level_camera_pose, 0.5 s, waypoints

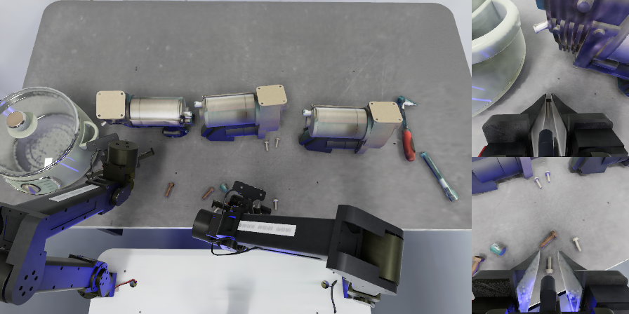R 47 821 184, 25 78 57, 93 -3 -38, 28. L -310 831 323, -30 69 65, 92 3 39, 10. Camera 861, 0 94 35, 100 0 0
R512705296525578557593497462028 L422708331470569565592503539010

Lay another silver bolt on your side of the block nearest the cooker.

R509704290528577558591499458028 L419711336466565567589501545000
